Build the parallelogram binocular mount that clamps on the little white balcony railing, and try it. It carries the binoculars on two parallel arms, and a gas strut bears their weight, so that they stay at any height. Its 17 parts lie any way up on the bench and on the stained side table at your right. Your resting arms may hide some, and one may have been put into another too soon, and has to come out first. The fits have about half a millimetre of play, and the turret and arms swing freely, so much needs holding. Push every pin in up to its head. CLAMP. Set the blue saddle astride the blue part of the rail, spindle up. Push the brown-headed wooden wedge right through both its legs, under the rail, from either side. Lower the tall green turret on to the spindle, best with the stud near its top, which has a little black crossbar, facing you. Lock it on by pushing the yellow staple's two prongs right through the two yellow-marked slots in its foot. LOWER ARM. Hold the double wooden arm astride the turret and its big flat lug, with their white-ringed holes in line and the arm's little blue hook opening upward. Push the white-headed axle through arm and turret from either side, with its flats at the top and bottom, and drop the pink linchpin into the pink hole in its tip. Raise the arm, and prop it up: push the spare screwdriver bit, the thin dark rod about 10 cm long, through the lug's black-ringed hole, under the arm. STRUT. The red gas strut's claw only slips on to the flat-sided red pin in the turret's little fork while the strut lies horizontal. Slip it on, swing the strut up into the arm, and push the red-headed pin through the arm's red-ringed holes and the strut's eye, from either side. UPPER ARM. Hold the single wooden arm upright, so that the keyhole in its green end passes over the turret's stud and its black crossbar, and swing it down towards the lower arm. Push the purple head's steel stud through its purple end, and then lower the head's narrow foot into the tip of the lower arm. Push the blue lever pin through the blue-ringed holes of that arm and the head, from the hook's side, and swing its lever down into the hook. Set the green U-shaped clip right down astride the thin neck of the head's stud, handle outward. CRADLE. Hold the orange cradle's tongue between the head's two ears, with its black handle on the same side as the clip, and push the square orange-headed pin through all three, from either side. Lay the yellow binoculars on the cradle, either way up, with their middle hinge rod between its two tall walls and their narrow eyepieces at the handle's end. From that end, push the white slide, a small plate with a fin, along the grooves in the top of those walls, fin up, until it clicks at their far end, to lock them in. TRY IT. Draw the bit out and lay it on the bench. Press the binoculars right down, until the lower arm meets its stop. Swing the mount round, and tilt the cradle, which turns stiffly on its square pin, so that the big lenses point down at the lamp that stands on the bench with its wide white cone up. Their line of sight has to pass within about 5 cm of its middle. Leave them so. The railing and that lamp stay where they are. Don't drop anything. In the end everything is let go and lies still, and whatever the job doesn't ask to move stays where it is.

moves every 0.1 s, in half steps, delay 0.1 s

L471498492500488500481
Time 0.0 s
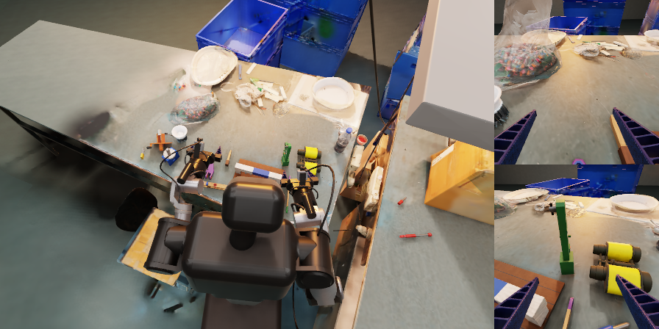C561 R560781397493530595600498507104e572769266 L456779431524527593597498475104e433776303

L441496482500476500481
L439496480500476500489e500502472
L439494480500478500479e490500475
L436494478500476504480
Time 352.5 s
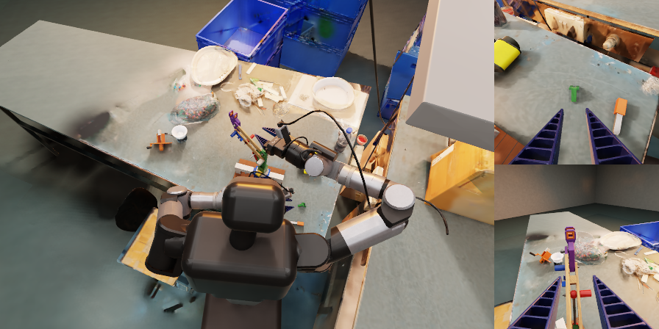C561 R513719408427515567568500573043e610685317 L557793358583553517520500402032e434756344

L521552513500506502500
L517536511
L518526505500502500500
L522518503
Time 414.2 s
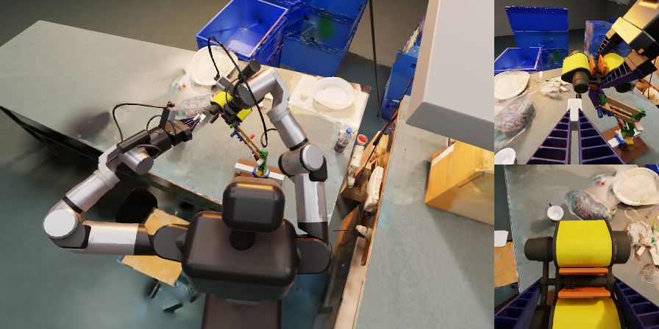C561 R484708426457580543560490579089e542680350 L455703410562522575578494438010e377685301

hold
hold
hold
R500500500500500500515
R500500500500500500515
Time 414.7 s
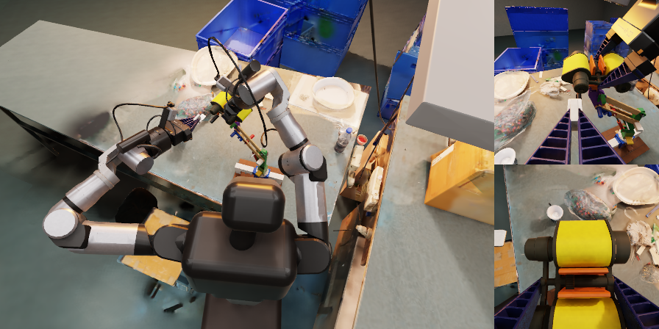C561 R484708426457580543560489579089e542680350 L455703410562522575578494438010e377685301

R500500500500500500513
hold
hold
hold
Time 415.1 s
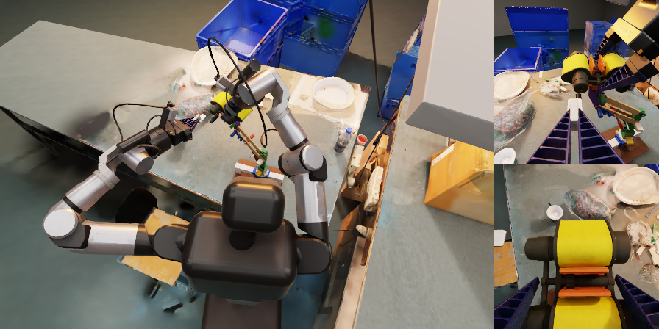C561 R484708426457580543560489579102e542679350 L455703410562522575578494438010e377685301

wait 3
R513472485
R528446470
R534430466508496499495
R532438464514492497495
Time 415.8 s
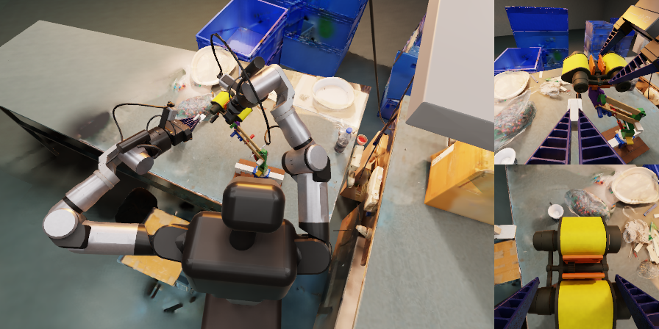C561 R488701423458580543560489579102e546678349 L455703410562522575578494438010e377685301

R522460468524486496486
R514478475530480494489
R513488477532478494483
R513486477534480494488
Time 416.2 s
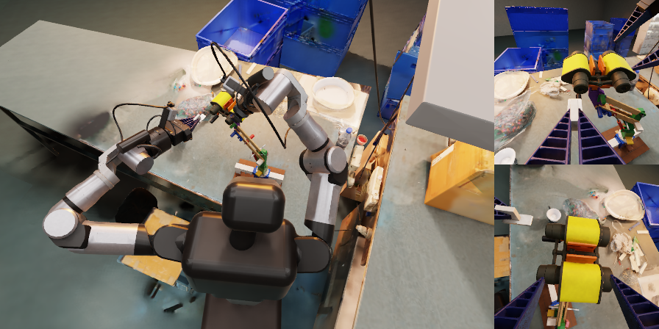C561 R492693417455573552550473582086e561679350 L455703410562522575578494438010e377685301

R513486477534480494483
R510486475532480494488
R513486477532480494483
R513486477532480494488
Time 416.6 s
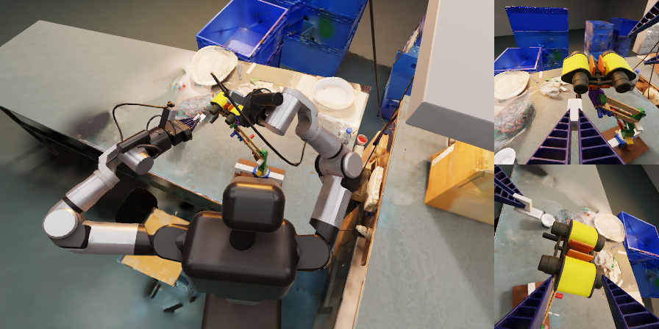C561 R495690412450561561537451579064e574683348 L455703410562522575578494438010e377685301

R513490477532482494487e561516478
R509494477532482494492e559518476
R503508478532480494489
R496518476532480496492
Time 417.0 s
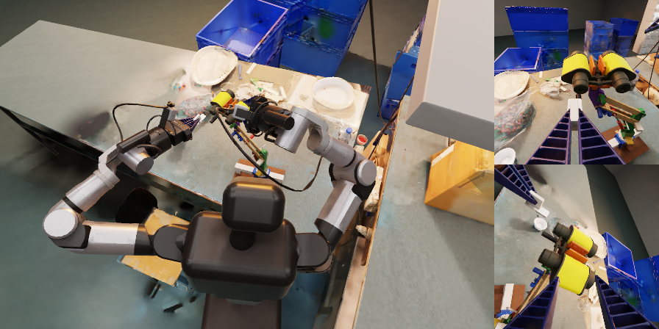C561 R496688408443548567524432569047e585688344 L455703410562522575578494438010e377685301

R488534475532482494490
R480546475532482494494
R474554476532482494494
R474558476532482494500
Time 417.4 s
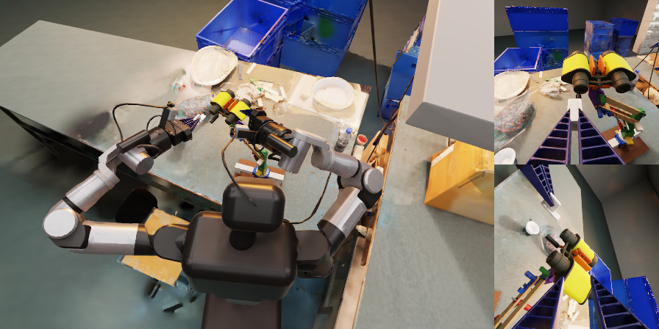C561 R493693404436533569513416552036e593698341 L455703410562522575578494438010e377685301

R474560474530482494500
R476560474530482494500
R472560478530484494500
R469562480530486494500
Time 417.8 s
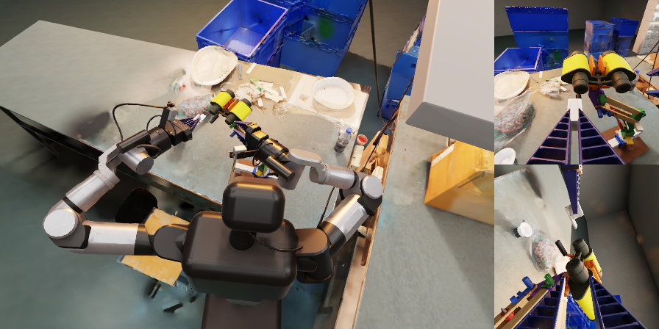C561 R488703400428518567504405530034e597711339 L455703410562522575578494438010e377685301

R460558497530498492494
R457554515527510490494
R458542525519518491500e428550533
R468532532511520491500e432528533
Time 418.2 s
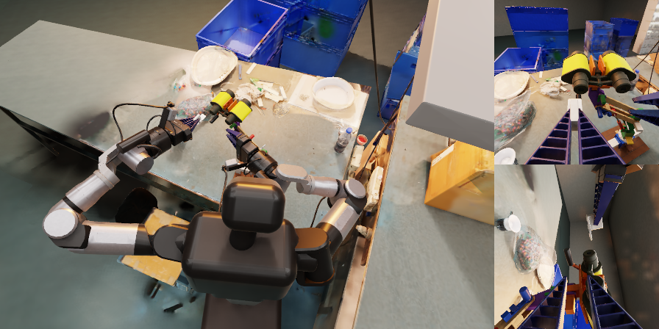C561 R481713402431507572499400508029e590727341 L455703410562522575578494438010e377685301

R472518526511516491500
R485512515506510496500
R487512513504508498500
R489508517506510498500
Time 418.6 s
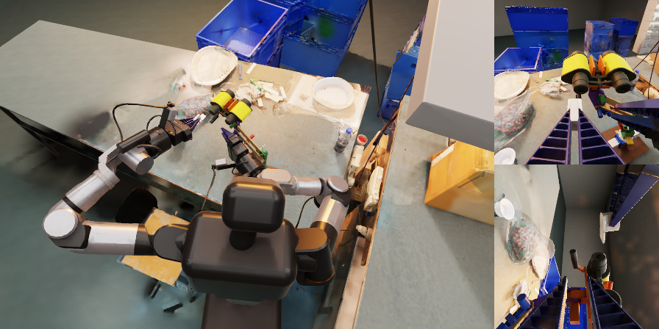C561 R476716406439504579495400501029e579732345 L455703410562522575578494438010e377685301

R487512513504508496500
R489508513504506496500
R491506511504506498500
R493506511504506498500
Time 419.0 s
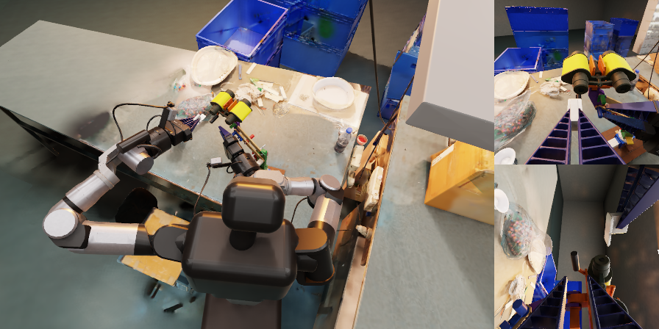C561 R474717409444503583493400498029e573734346 L455703410562522575578494438010e377685301

R491508511504506498500
R493508511504506498500
R494506504
hold
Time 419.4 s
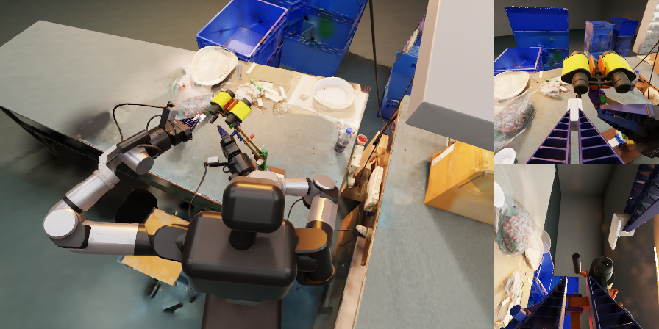C561 R472718411447501585491400496029e569735347 L455703410562522575578494438010e377685301

hold
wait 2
R491500519502502498500 L526494498
R480500537504502496500 L550490497
R477498542 L566490492502504504492
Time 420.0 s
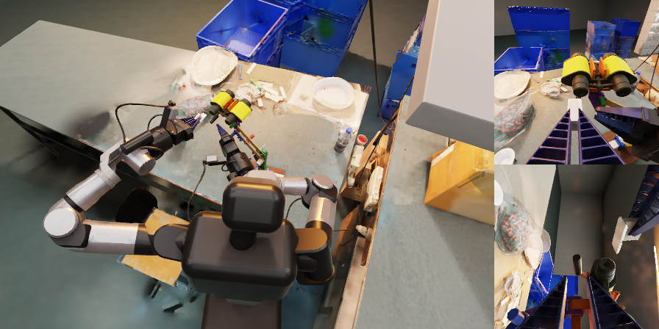C561 R471719414448501585490401495029e568735348 L458701411561521576579493439010e377684303

R480500537 L558494492
R486500525 L542496493
R491500517 L532494500
R493498511 L528496506
